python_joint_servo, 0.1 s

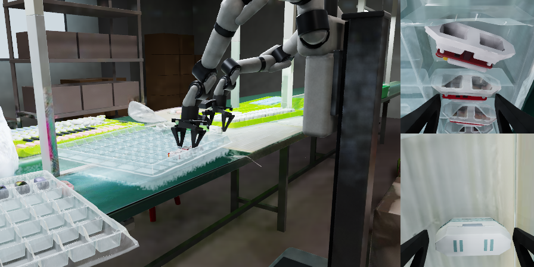R joints -49 6 -72 -92 16 72 -34, 384 108 30, 2 18 -98, 100 -8 0, 81. L joints -79 72 -112 -96 7 21 -37, 279 423 26, -1 17 -99, -99 -11 -1, 53. Camera -451 1287 304, 60 -77 -20, -79 -61 -1
right.servo_j([-0.862, 0.108, -1.258, -1.605, 0.278, 1.256, -0.585])
right.gripper.move(0.081)
left.servo_j([-1.370, 1.253, -1.946, -1.669, 0.123, 0.359, -0.651])
left.gripper.move(0.053)

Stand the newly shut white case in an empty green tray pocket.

right.servo_j([-0.864, 0.109, -1.256, -1.607, 0.279, 1.259, -0.587])
right.gripper.move(0.076)
left.servo_j([-1.366, 1.252, -1.943, -1.666, 0.127, 0.360, -0.650])
left.gripper.move(0.054)
